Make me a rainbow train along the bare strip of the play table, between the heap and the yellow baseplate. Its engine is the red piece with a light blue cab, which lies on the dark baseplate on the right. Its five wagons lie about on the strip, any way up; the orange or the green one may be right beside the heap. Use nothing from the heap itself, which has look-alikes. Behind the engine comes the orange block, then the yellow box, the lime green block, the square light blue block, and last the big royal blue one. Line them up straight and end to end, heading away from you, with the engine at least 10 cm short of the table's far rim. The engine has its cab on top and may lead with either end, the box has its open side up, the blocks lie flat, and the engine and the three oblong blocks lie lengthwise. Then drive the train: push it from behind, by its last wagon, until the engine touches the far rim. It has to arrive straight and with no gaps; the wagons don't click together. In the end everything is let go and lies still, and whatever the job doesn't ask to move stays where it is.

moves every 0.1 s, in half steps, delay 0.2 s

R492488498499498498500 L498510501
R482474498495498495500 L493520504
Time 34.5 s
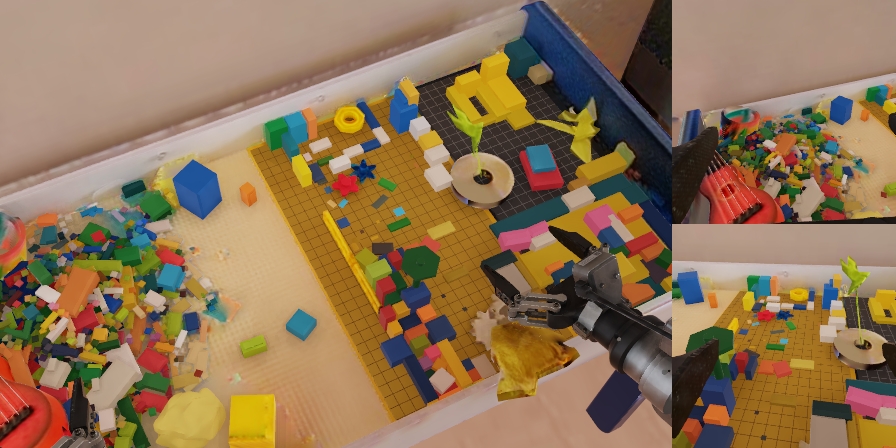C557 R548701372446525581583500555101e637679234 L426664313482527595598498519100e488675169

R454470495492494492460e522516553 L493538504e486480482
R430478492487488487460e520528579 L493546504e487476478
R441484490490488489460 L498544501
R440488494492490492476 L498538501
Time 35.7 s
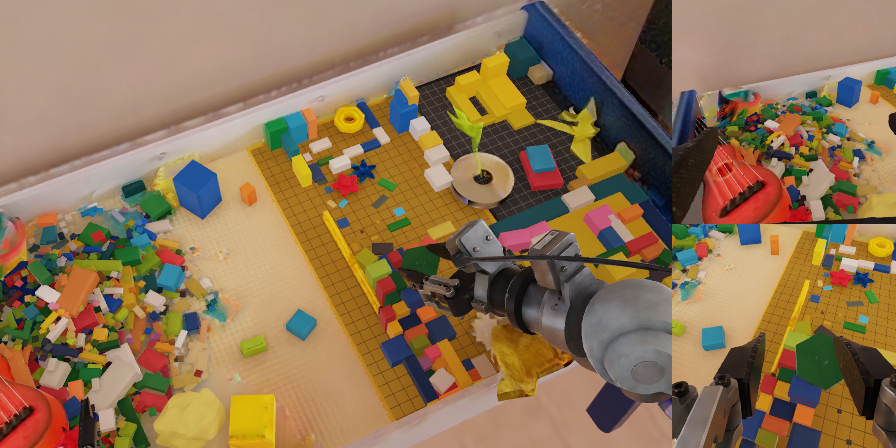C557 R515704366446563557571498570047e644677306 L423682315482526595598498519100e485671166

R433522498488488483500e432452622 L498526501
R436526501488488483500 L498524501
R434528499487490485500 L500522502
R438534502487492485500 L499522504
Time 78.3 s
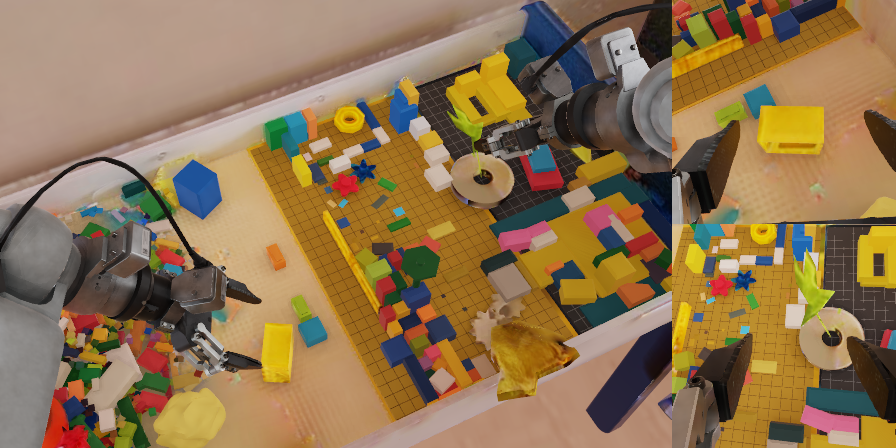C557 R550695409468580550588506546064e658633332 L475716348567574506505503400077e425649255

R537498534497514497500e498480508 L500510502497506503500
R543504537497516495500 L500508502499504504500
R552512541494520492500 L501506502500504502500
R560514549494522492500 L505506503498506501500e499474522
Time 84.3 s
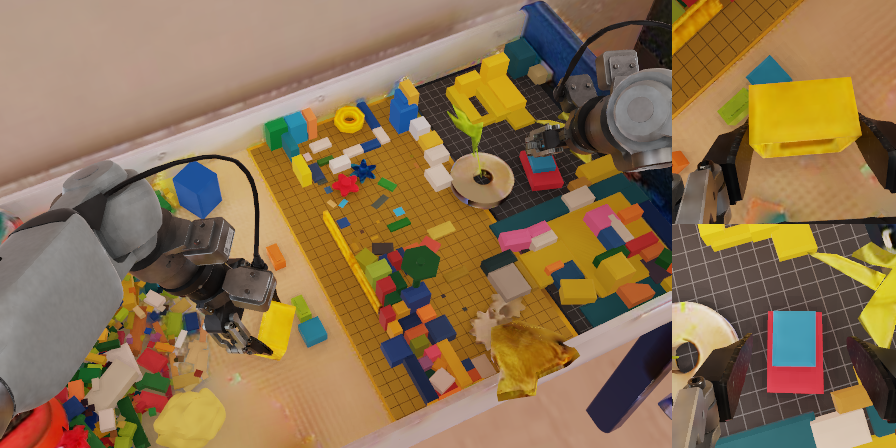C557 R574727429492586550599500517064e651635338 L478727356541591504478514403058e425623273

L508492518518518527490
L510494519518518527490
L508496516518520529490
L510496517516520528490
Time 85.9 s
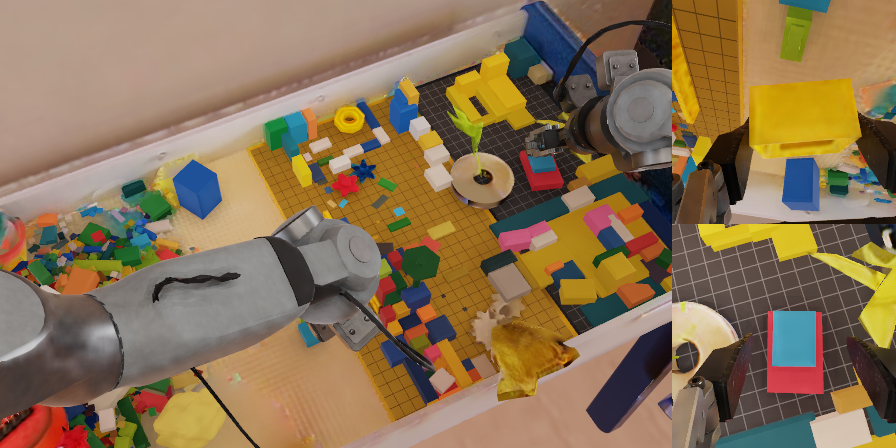C557 R574727429492586550599500517064e651635338 L479725374476582552420514442058e437612290

L508516510513516524490
L503514503508510516490
L504514501505506512490e505532503
L501516504506506510490e499542498
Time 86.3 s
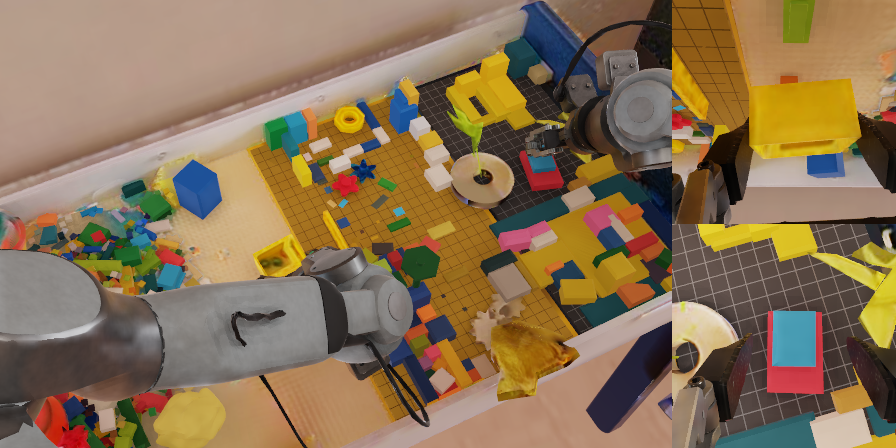C557 R574727429492586550599500517064e651635338 L480726378469571564413505452058e441615294

L503520503504504507490
L501516504506504510490
L503514505504504507490e501536496
L500512500e492532490
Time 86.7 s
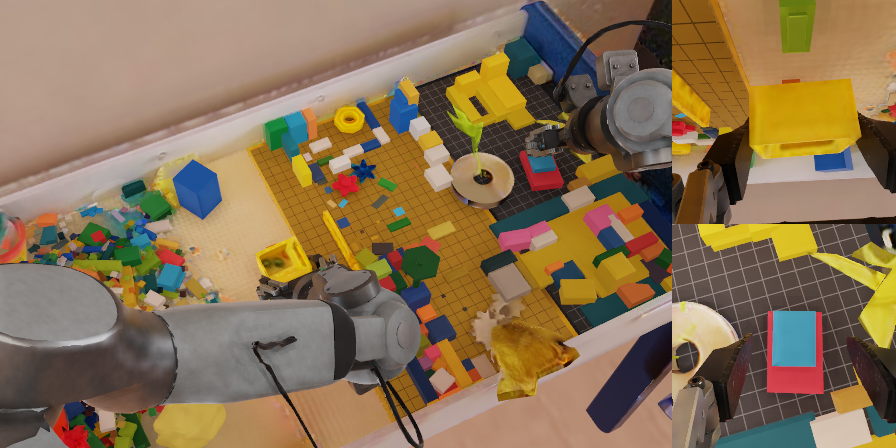C557 R574727429492586550599500517064e651635338 L480728379467565568410501456058e442620294

L499506498
hold
hold
hold
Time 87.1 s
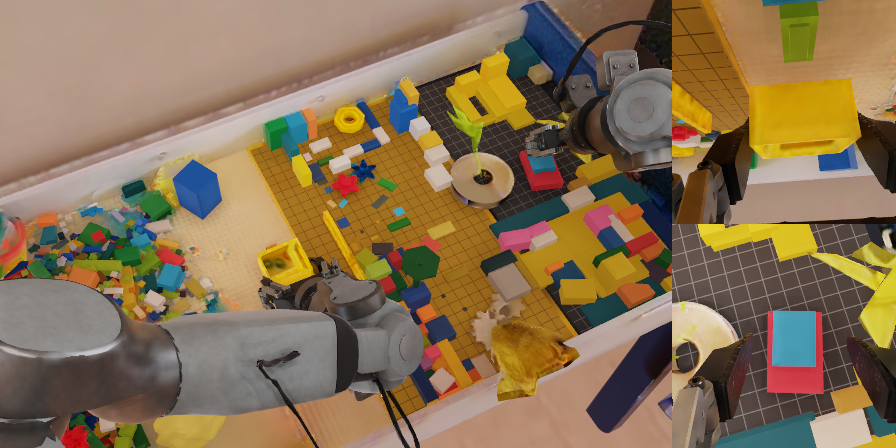C557 R574727429492586550599500517064e651635338 L480730379467565569410500456058e442624294

R498522500 L502514499
R494544499 L503526497
R495554495 L503532497
R497548497 L500532498e495550485
R500528500 L500520500e491548479
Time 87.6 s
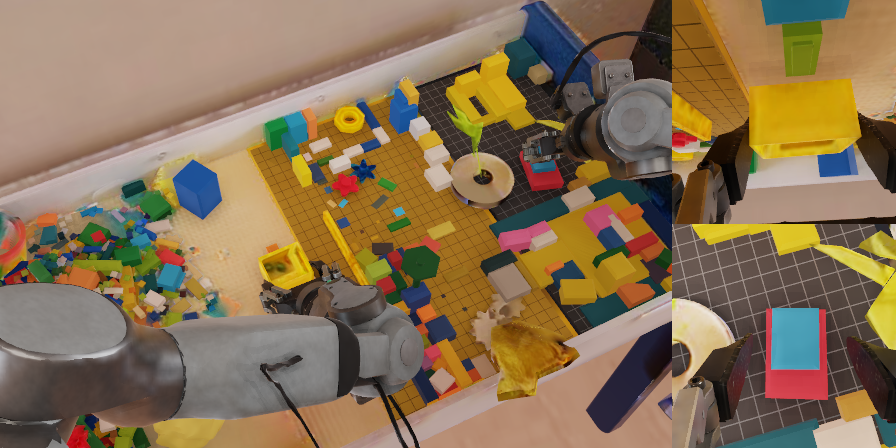C557 R573734429492586550599500517064e650637339 L480733379467565569410500456058e442626294

R499516498 L497514495
R496504499500500500460 L502502500500498500515
R496502499498500500460 L500502500500498500515
R494500499500500500460 L502500500500500500513
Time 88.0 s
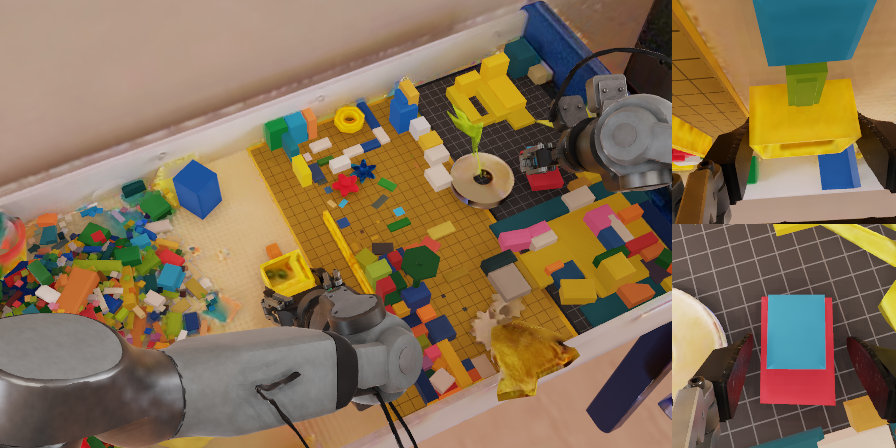C557 R574738429492586550599500516052e648638339 L480736379466565568410500456058e442632292

R496500499500500502460 L502500500500500500505
R495502497500498502460
R497500497500498500460
R497500497
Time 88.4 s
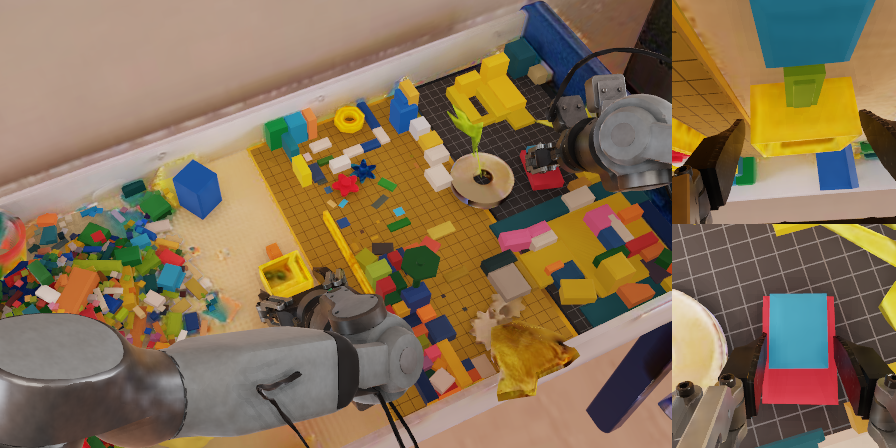C557 R574737429492586550599500516044e648639339 L480736379466565568410500456071e442632292

R497500497
R495500497
R495500497 L500482500
R495500497 L500466500
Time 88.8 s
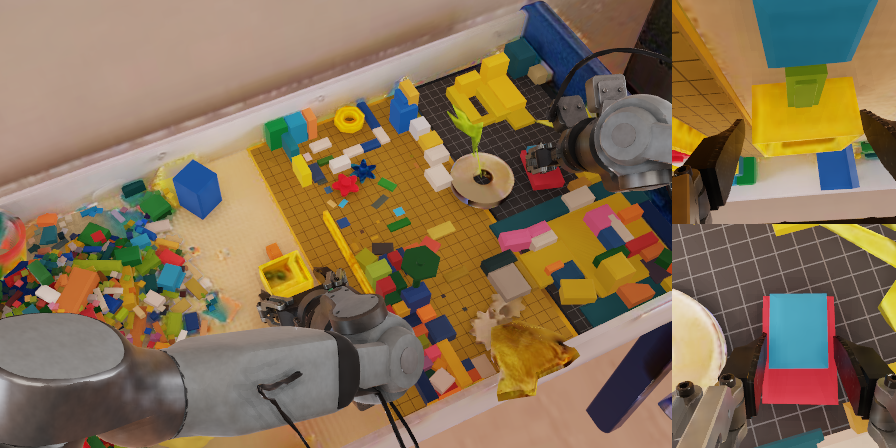C557 R574738429492586550599500516044e648639339 L480736378466565568410500456071e441631291

R496500499 L496448501e474488479
L491440496e470484472
R498478500 L474444481
R498456500 L462446470
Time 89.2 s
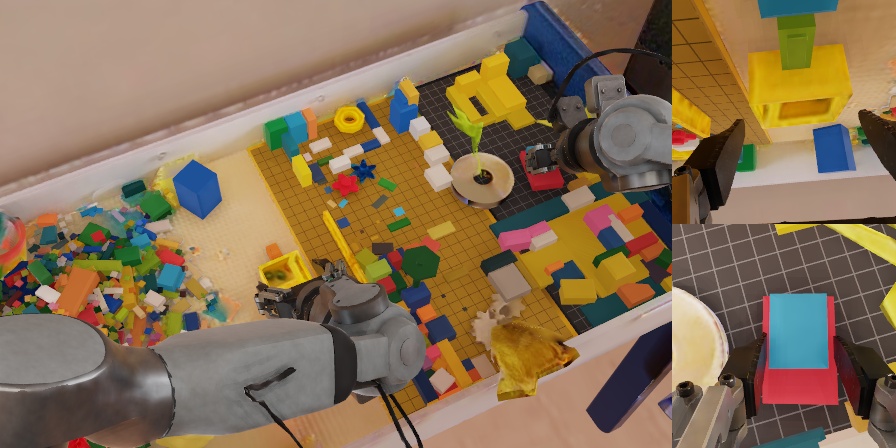C557 R574737429492586550599499517044e649638339 L478726377466565568410500456071e437627288

R497432503 L456458469
R495422505 L464468471
R495430505 L473478475
R495430505 L473478477
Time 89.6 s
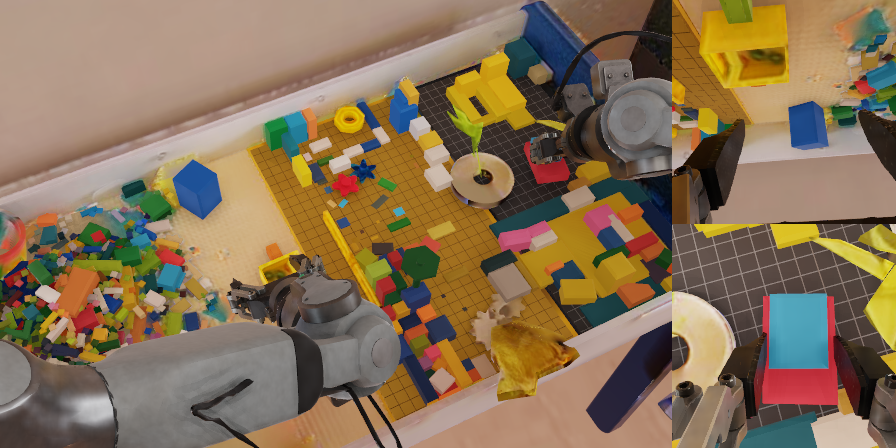C557 R574727428493587549599499517044e651635338 L471719372466565568411500455071e431622281

R497426503 L473480477
R495418505 L468480478
R491418504 L469480476
R487420501 L469480476
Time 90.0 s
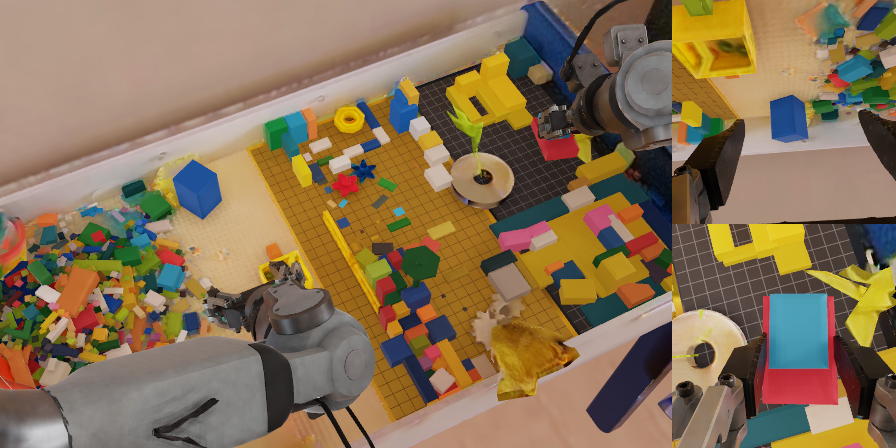C557 R574714428493587549599499517044e653631338 L465715368466565568410500455071e426619274

R485428503 L472484479
R469438499 L474486479
R452444493500496502490 L471486477e480496456
R449454490500494502490e483482519 L476488482e483498461
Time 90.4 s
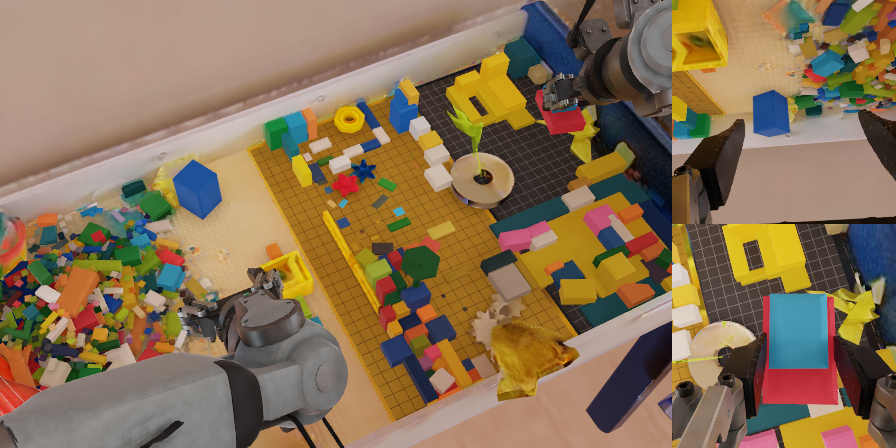C557 R570699427493587549599499517044e652627339 L458712363466565568410500456071e421616266

R447464491501496502490e478482522 L481492485
R439476488502496500490 L483492484
R426480482500492500490 L476490482
R426486482500494500490 L476490482
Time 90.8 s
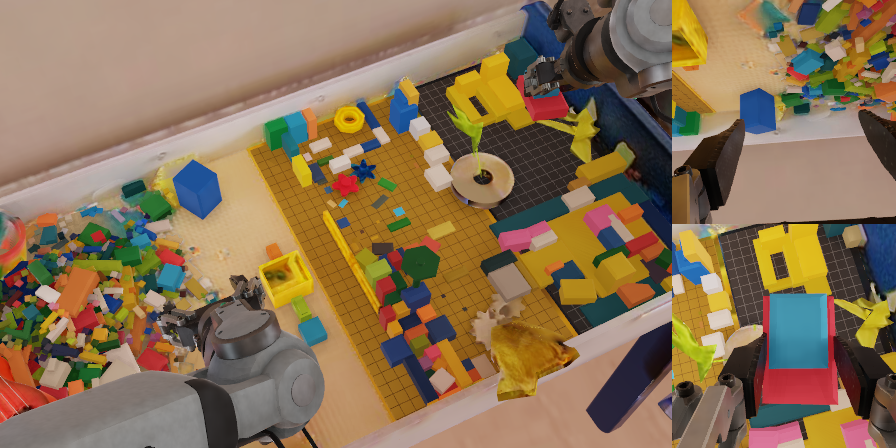C557 R560693425491587549598500519044e648626343 L454710360466565568410500456071e419615260

R428492485501494502490 L477492482
R428498483500494502490 L477492482
R432502484500494500490 L481496485
R428506485e452490528 L482496488
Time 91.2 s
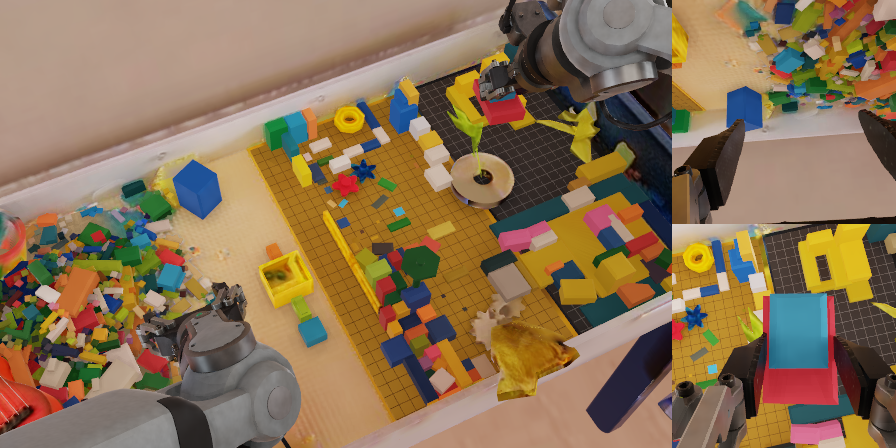C557 R546692422488587549597500524044e639627349 L450709356466565568410500456071e417613254

R431508486500496500490e450486527 L485498486
R431508486500494500490 L485498486
R431512486500494500490 L485500486
R433516486 L484500488
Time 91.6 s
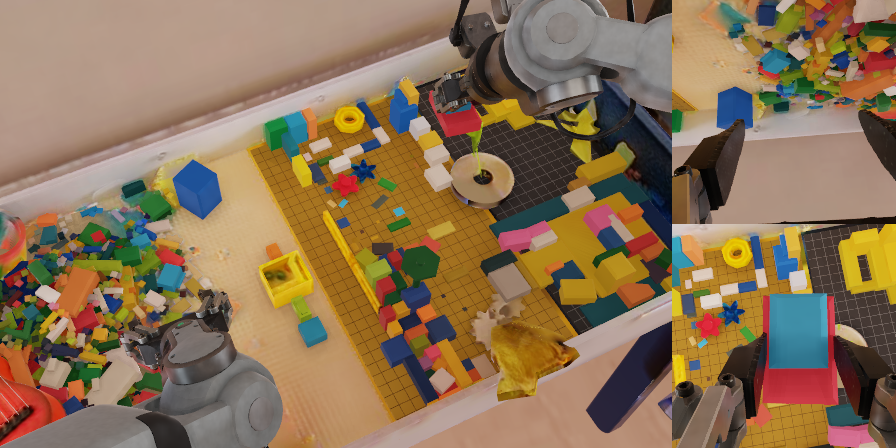C557 R531693418486586548596500528044e629627354 L446708354466565568410500456071e415612249

R433518486500496500490 L484500488
R434520484500494500490 L488502491e495508476
R434522484e445496516 L490504491e496508481
R434524484500496500490e443494515 L494508492
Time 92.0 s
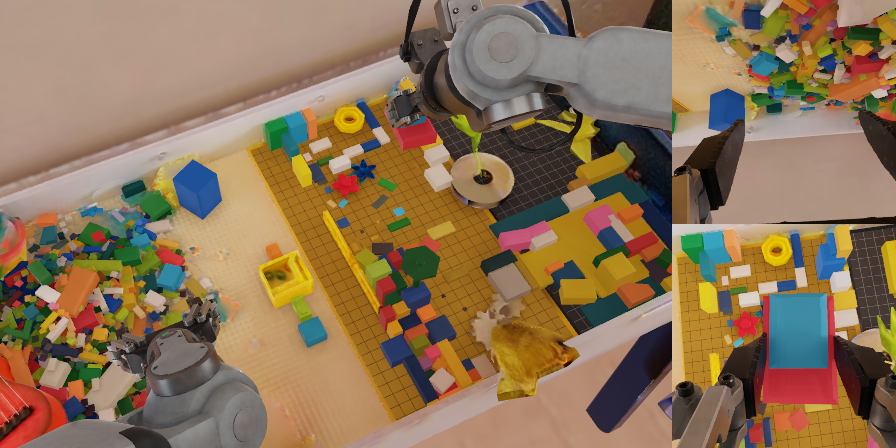C557 R516696415484586548595500532044e618628357 L443708352466565568410500456071e415612245

R435522489500494500490 L495508495
R437522489 L494510492
R437528487500496500490 L493510494
R437532487 L493510494
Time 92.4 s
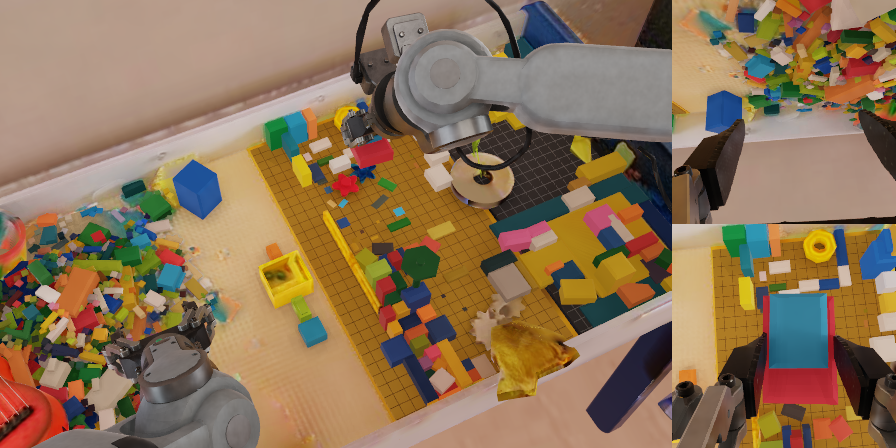C557 R502701411482586547594500535044e607629360 L442709351466565569410500456071e414613243

R441534488498496500490 L493510494
R439536488498496500490 L495508495
R443540490500496500490 L497504497
R443542489
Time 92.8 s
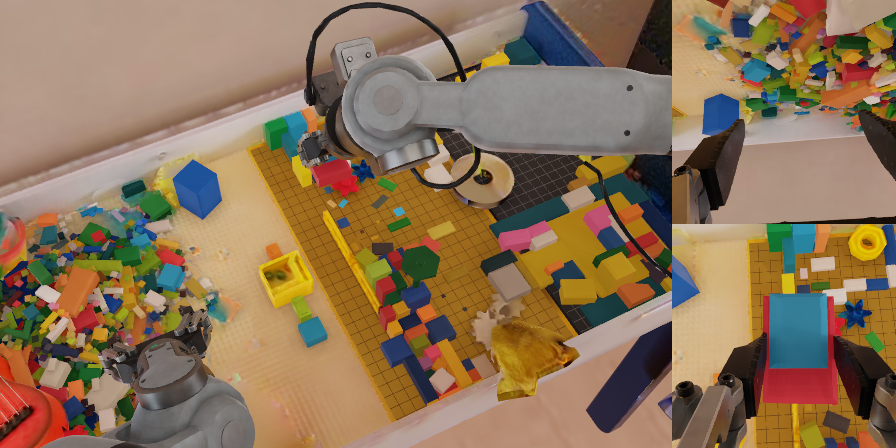C557 R487708407480586546592500539044e594633360 L441711350466565568410500456071e414613243

R449546490500498500490
R449548490500496500490
R453552491
R463554493499498498490
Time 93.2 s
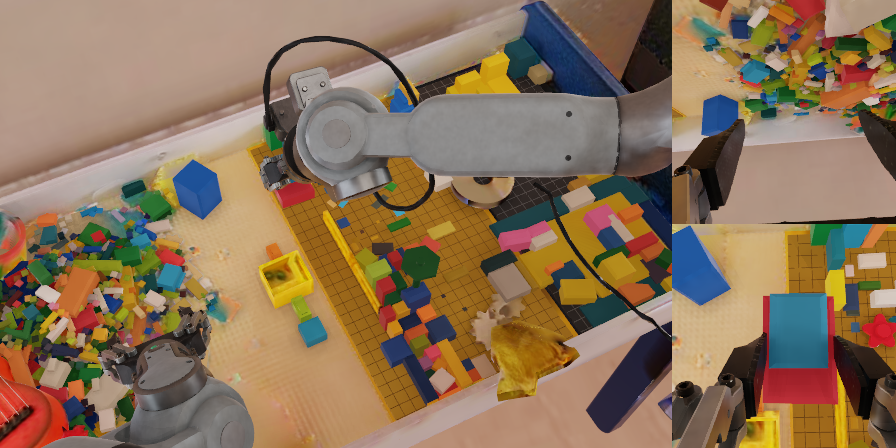C557 R477716405478586546591500542044e584637358 L441711350466565568410500456071e414613242

R472552495
R484546500
R486538499
R490524500500500500490
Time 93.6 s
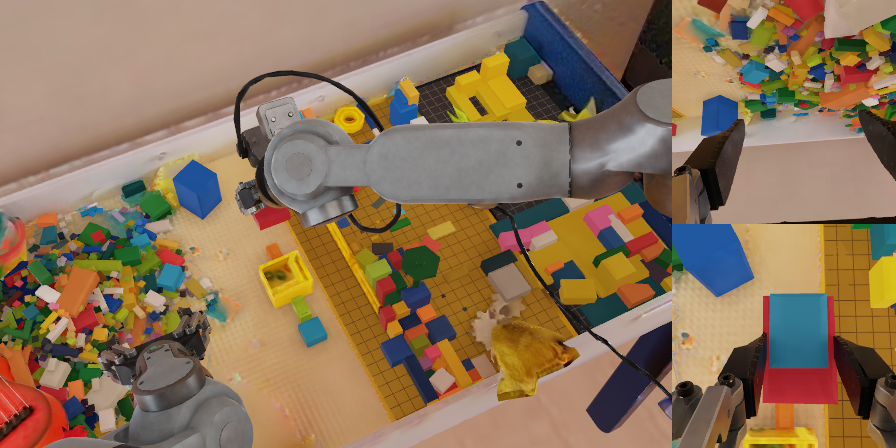C557 R470726403479587545590500543044e576640356 L441711350466565568410500456071e414613242

R496520501
R497520503
R498520501
R498516501
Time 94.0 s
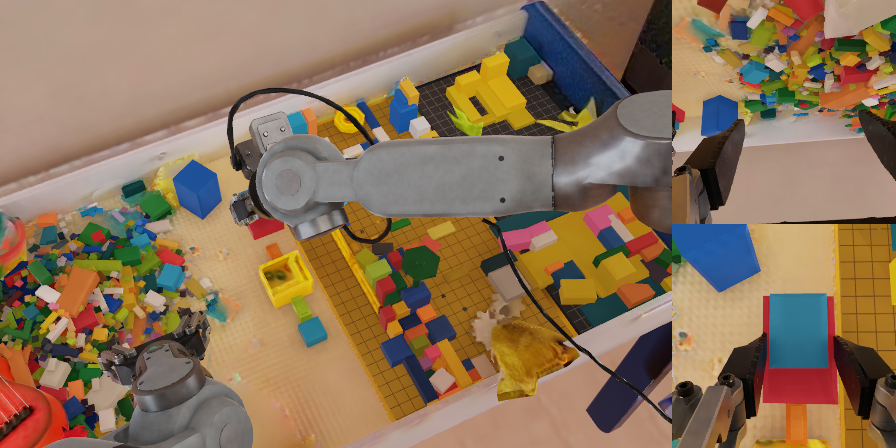C557 R469730403478587545590500544044e574643354 L441711350466565568410500456071e414613242

R500516502
R500516500
R500516500
R498510500e499514494
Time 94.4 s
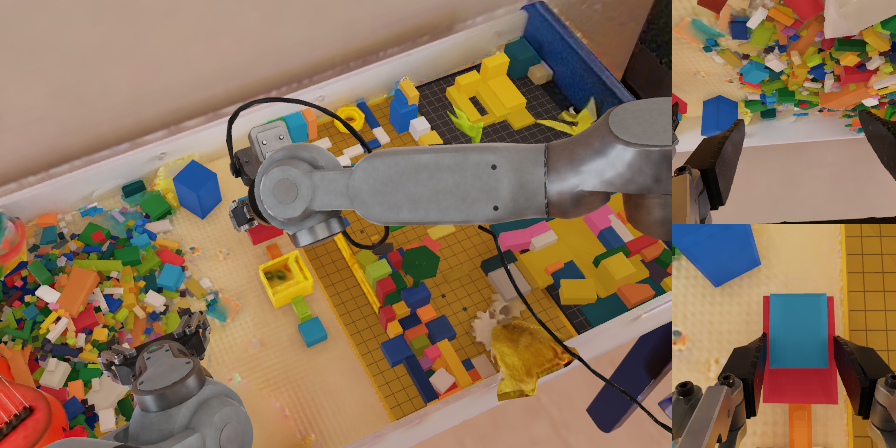C557 R468733403479587545590500543044e573644353 L441711350466565568410500456071e414613242

R500504502e503512497
hold
hold
hold
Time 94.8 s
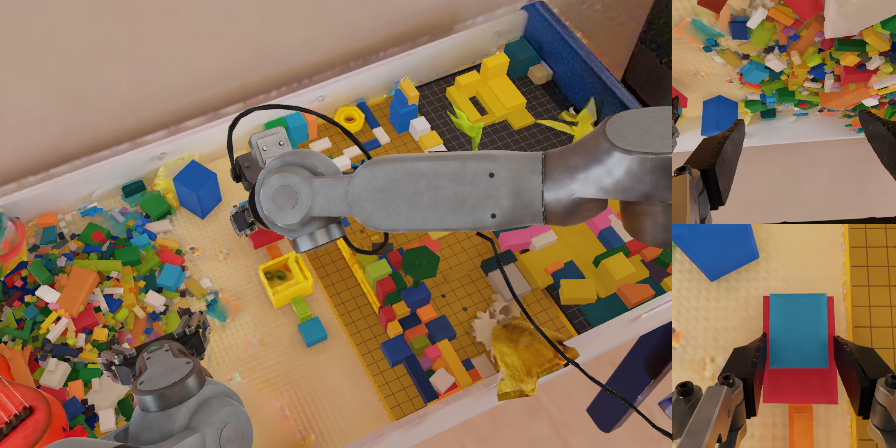C557 R468735403479587545590500543044e573646353 L441711350466565568410500456071e414613242

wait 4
R503508497
R504514493502500500490
R504518493
R503518495
R502512500
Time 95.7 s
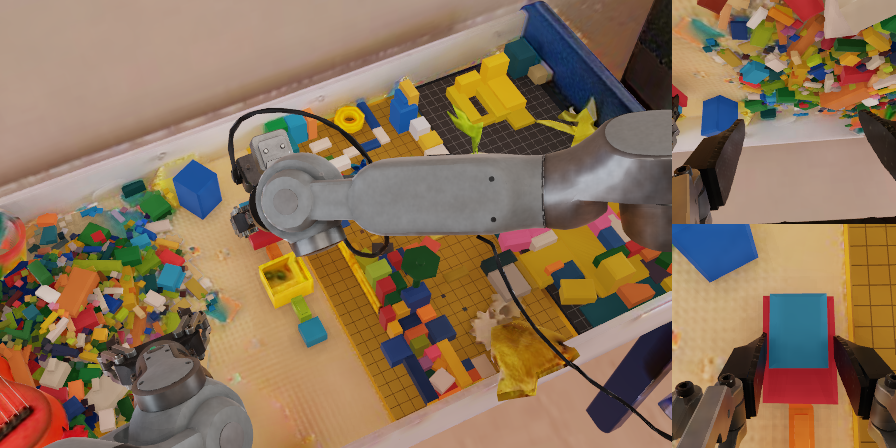C557 R468737402478586546590500543044e573647352 L441711350466565568410500456071e414613242

R501508502
R500504500500500500516
R502504499500500500516
R502502499500500500514
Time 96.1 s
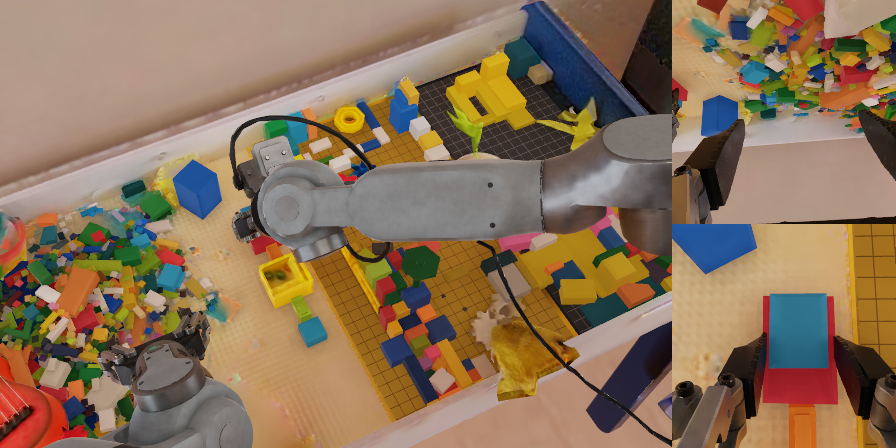C557 R469738402478586546590500543045e573648352 L441711350466565568410500456071e414613242

hold
hold
hold
hold
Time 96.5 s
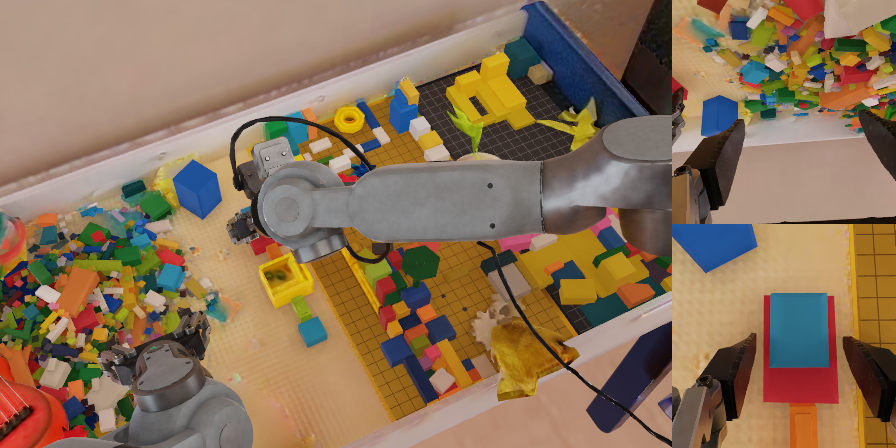C557 R469738402478586546590500543059e573647352 L441711350466565568410500456071e414613242

R500484502500498500500
R498468501501498502500
R481450510510490509500
R468444515515480514500
R463450516517476514500e531496509
R465458518519478515500e530502505
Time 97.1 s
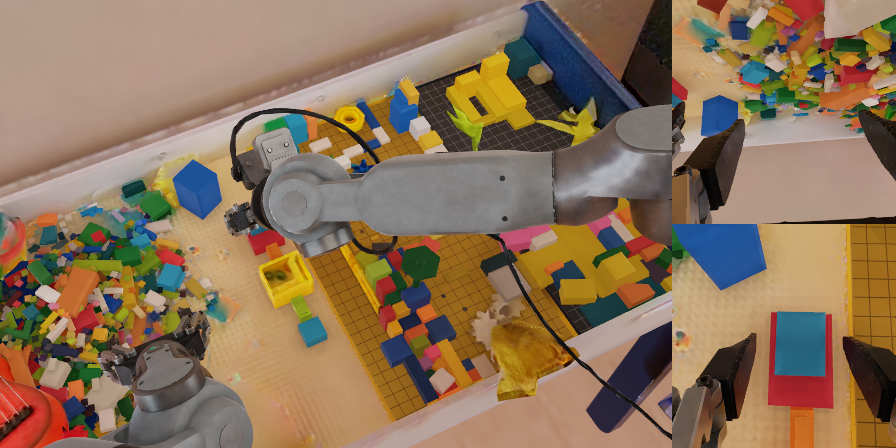C557 R464728405468581550585502552059e577645354 L441711350466565568410500456071e414613242

R462468512517478516500
R466470514519476517500
R469474519519476515500
R469476519519478515500
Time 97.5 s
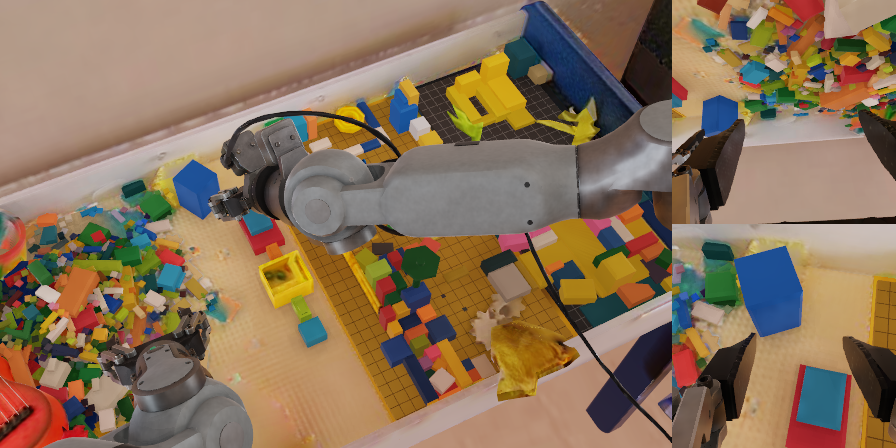C557 R456721408450568553575503566059e582645355 L441711350466565568410500456071e414613242

R471482518517482514500
R482492516512486509500
R489498514509488506500
R490498514509492506500
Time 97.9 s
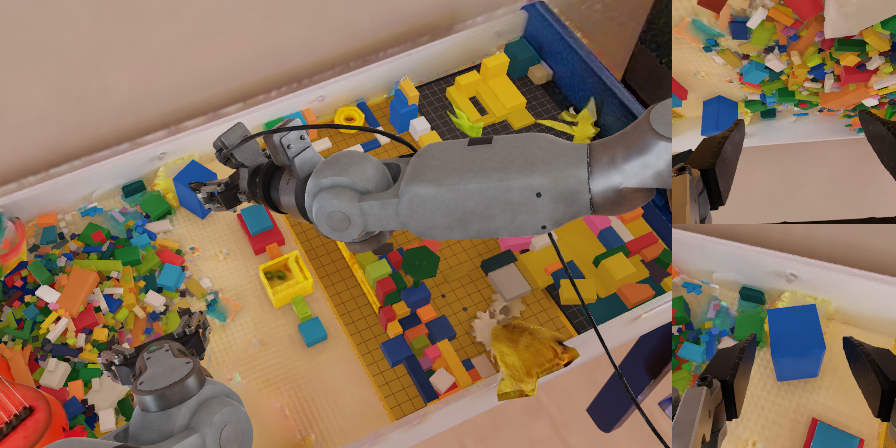C557 R450717410436557552565502576059e584644356 L441711350466565568410500456071e414613242

R495504513507494504500
R494512507505494503500
R490512506505494503500e496518493
R490514506505494503500
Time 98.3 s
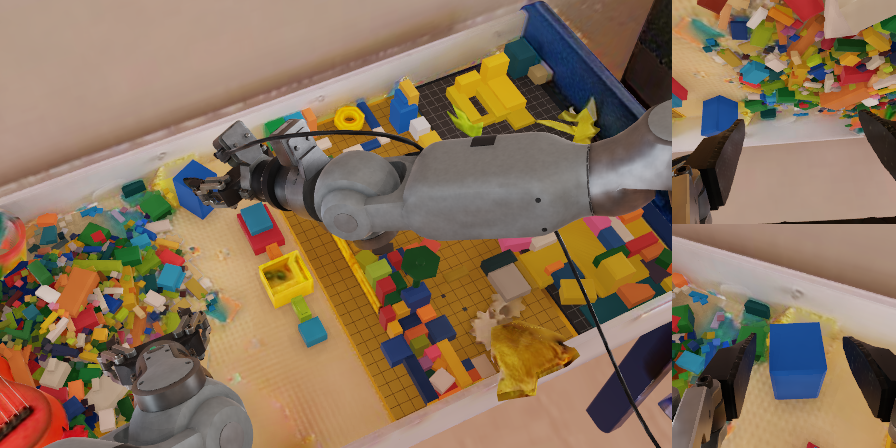C557 R448717412432552552561501579059e584645355 L441711350466565568410500456071e414613242

R494508507
R499504506
hold
hold
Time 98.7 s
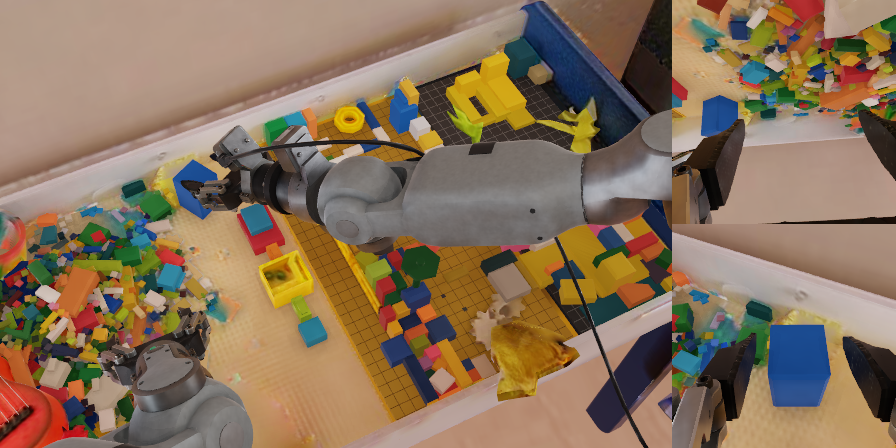C557 R448719413430550551559500581059e583647354 L441711350466565568410500456071e414613242

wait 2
R500514500
R500528500
R502546500
R504552501500498500500
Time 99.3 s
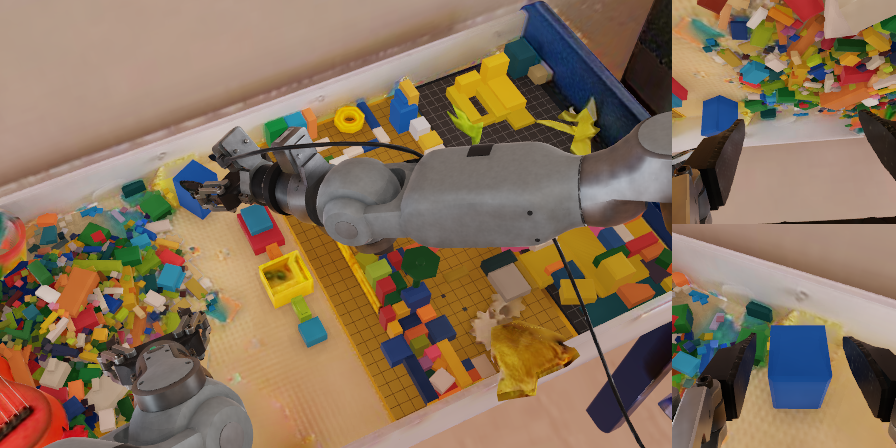C557 R447721413430550551559500581059e582649354 L441711350466565568410500456071e414613242

R506546501
R507536504
R501520502
R500512500e498516491
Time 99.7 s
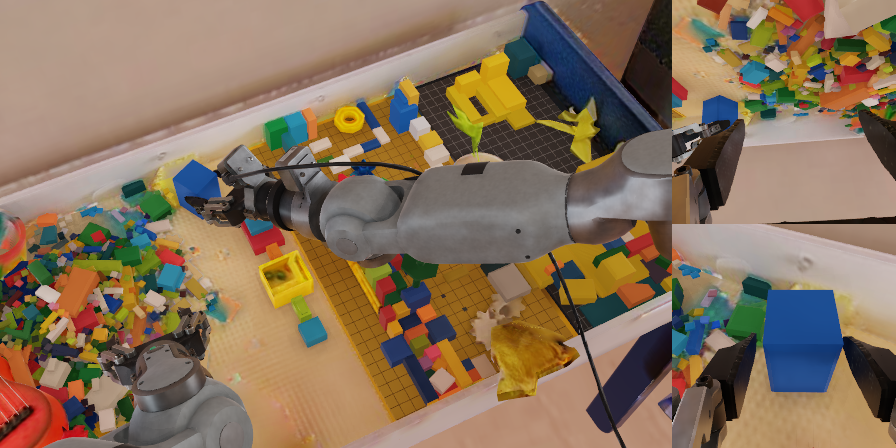C557 R447730413429550550558500582059e580652351 L441711350466565568410500456071e414613242

R501506502500500500460e501512494
R502502500500502500460
R501498502500502500460
R499498498500500500460
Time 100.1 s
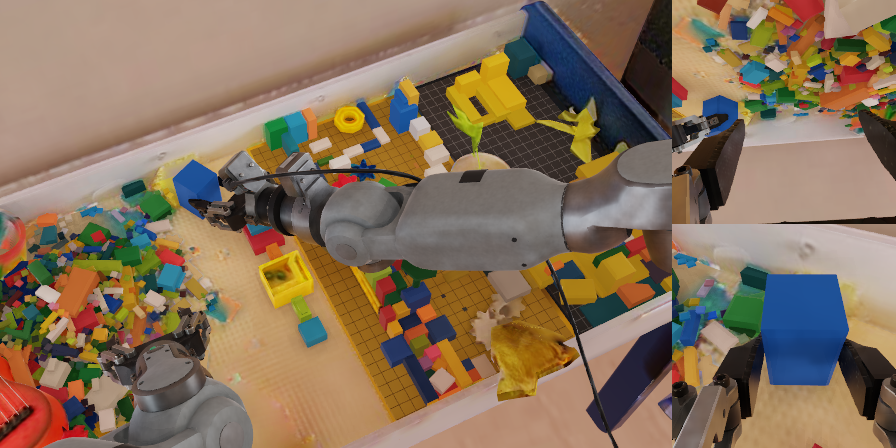C557 R448732413430550551558500581042e580654350 L441711350466565568410500456071e414613242

R499498498500500500460
R499498498500500500460
R501480494500496498490
R504462491503492495490
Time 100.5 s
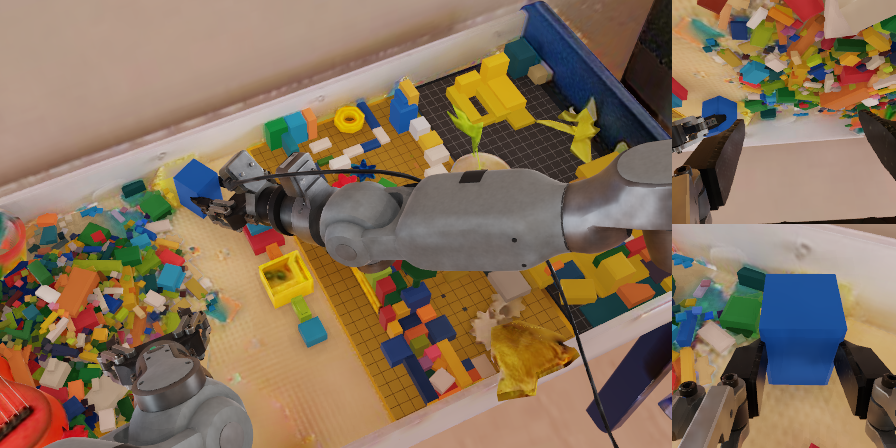C557 R448731413430550551558499581042e581653351 L441711350466565568410500456071e414613242

R512450482511484488490
R518454469517476481490
R519464463519472480490
R519470461519470480490
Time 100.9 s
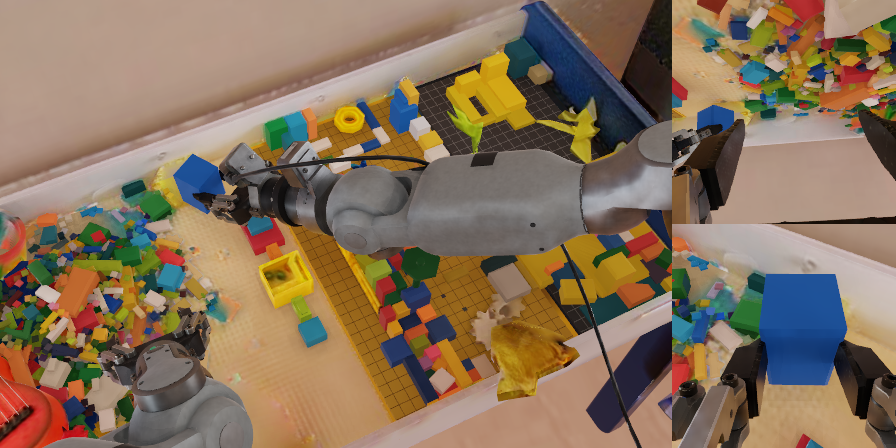C557 R451724410429553547549489586042e585647354 L441711350466565568410500456071e414613242

R521480462517472479490e529462515
R523480464517474479490e526464512
R521482464517474479490
R521484464517472479490
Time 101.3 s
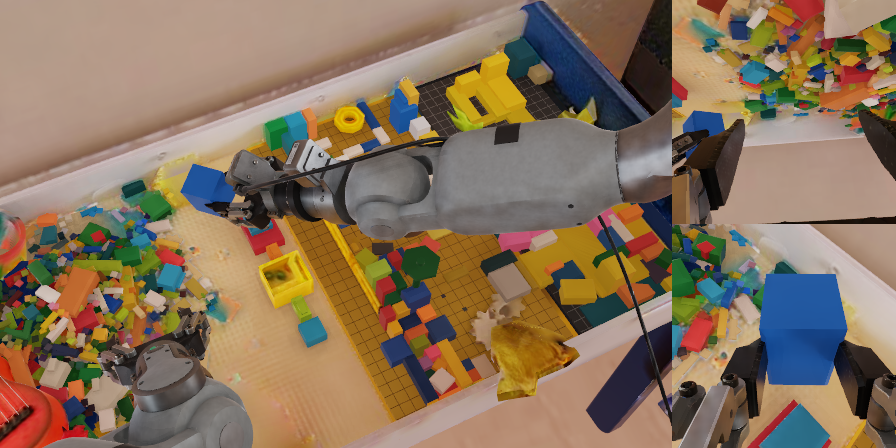C557 R455720403429558540528471592042e591638358 L441711350466565568410500456071e414613242

R523488464517472479490
R524488467517474479490
R522490466517474479490
R522490466518472477490
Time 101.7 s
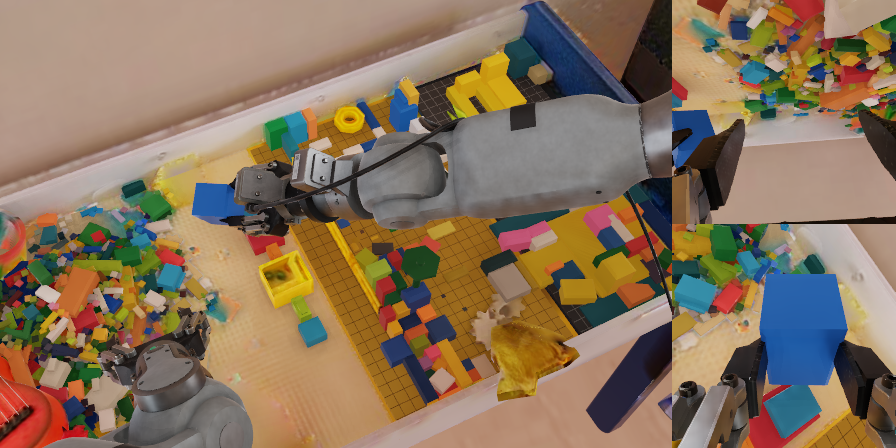C557 R459718396431564534504457590042e593629361 L441711350466565568410500456071e414613242

R524492467518474477490
R524492469519474480490e503460503
R525496465517472479490e501460502
R527496465517474479490
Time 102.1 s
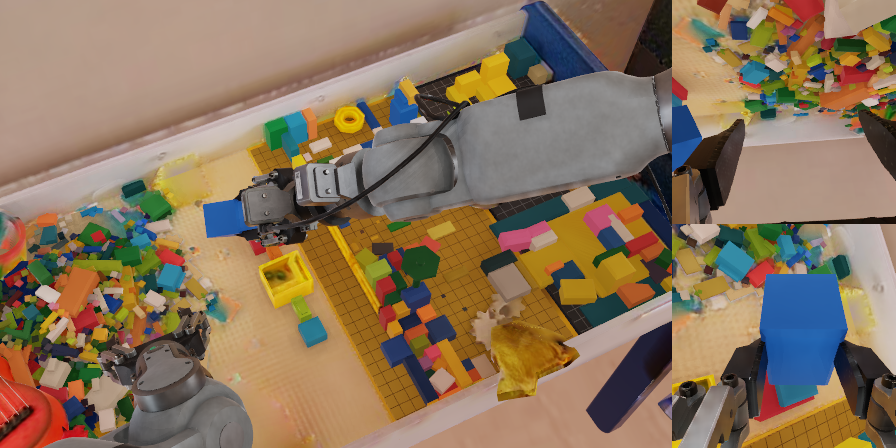C557 R465716388436571529476446581042e593618362 L441711350466565568410500456071e414613242

R524494469519474480490
R521496462517472479490
R523498464518472477490
R524498467518474477490
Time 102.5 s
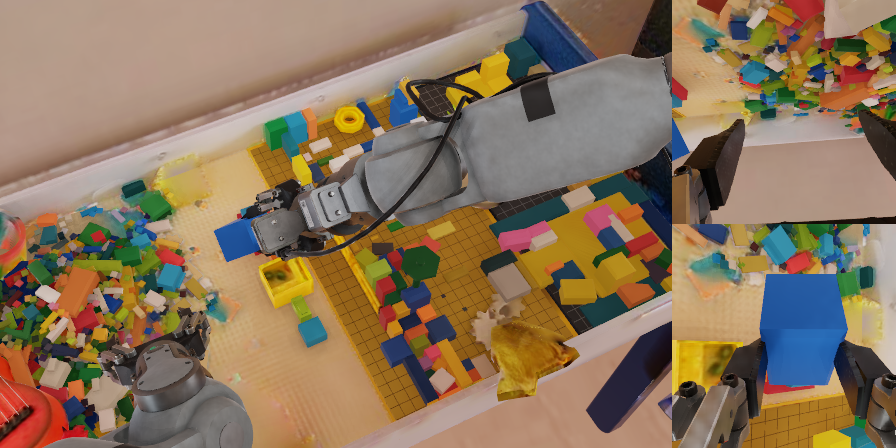C557 R470716382442577527453441566042e591609362 L441711350466565568410500456071e414613242

R525498465517474479490
R525498465517474479490
R525500465518472477490
R525500465518472477490
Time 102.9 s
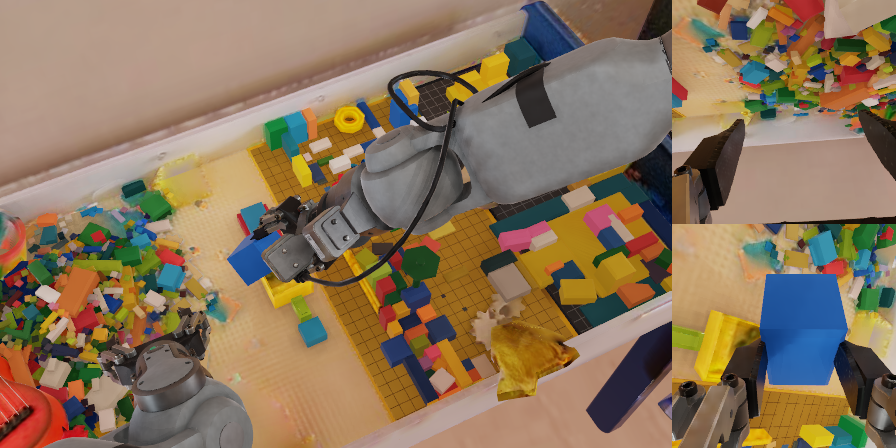C557 R474716375449582526433443548042e587600360 L441711350466565568410500456071e414613242

R526500467519474480490
R526502467519474480490
R525504465518472477490
R524502467518472477490
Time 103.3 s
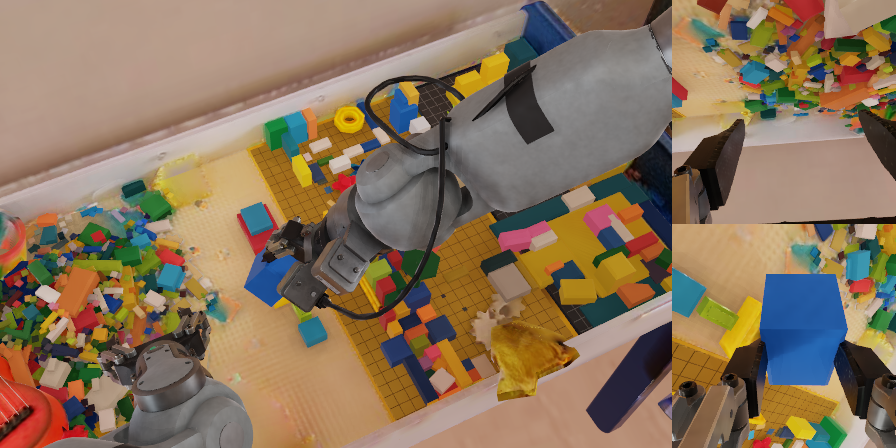C557 R479716369455585528419448529042e581592358 L441711350466565568410500456071e414613242

R526504467517474479490
R527506465518474477490e472482487
R527508465518474477490e474490490
R521506462517474481490
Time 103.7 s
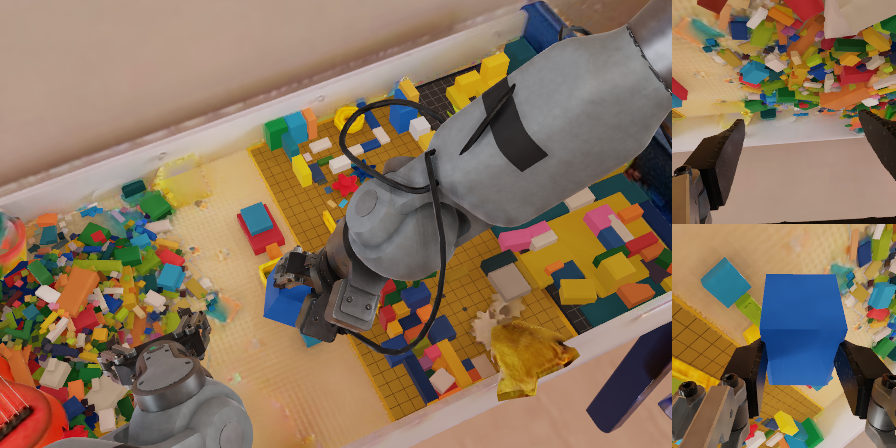C557 R484717363464588532408461505042e573585354 L441711350466565568410500456071e414613242

R523510462517472479490
R526512467518472477490
R526514467518474477490e473510494
R528518468518474477490e481524502
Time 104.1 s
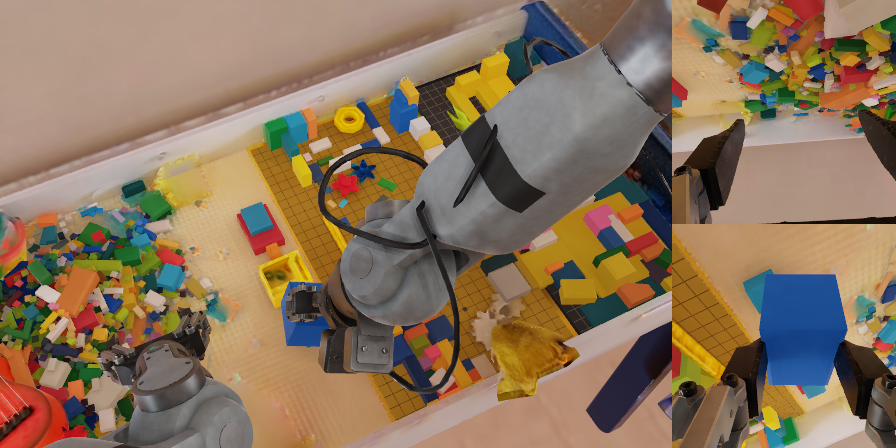C557 R488719356470588536405475483042e565583351 L441711350466565568410500456071e414613242

R522526460512476482490
R517524465512478484490
R520522478510484486490e482526500
R514522485506490491490e499538512
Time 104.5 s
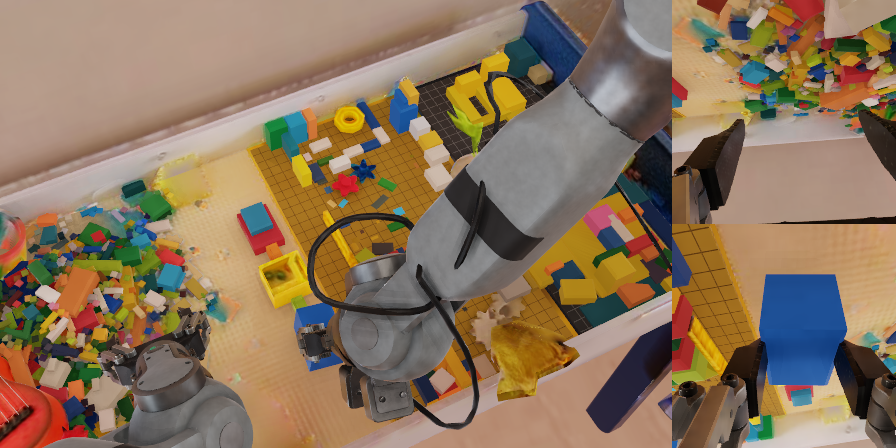C557 R492723350476587542407492464042e559586349 L441711350466565568410500456071e414613242

R507522487501496496490
R505518489500496498490
R501514496503496497490e511536515
R503514497e518546521
